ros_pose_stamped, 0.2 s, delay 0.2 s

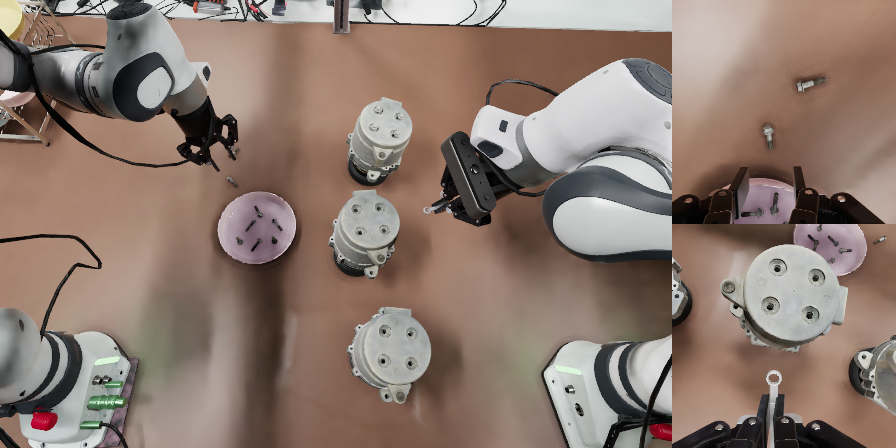R 283 -179 225, 1 36 -93, 94 32 14, 7. L 449 276 91, -15 -17 -97, 64 -77 4, 41. Camera -2 20 838, 37 -1 -93, 2 -100 2
right_pose: {position: {x: 0.2833, y: -0.1786, z: 0.2248}, orientation: {x: -0.564, y: -0.805, z: -0.153, w: 0.098}}
right_gripper: {position: 0.0074}
left_pose: {position: {x: 0.4493, y: 0.2758, z: 0.0911}, orientation: {x: 0.934, y: 0.337, z: -0.099, w: 0.056}}
left_gripper: {position: 0.0413}

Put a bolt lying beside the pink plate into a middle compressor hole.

right_pose: {position: {x: 0.2804, y: -0.1794, z: 0.2295}, orientation: {x: -0.555, y: -0.810, z: -0.161, w: 0.096}}
right_gripper: {position: 0.0000}
left_pose: {position: {x: 0.4474, y: 0.2860, z: 0.0477}, orientation: {x: 0.916, y: 0.387, z: -0.099, w: 0.038}}
left_gripper: {position: 0.0414}
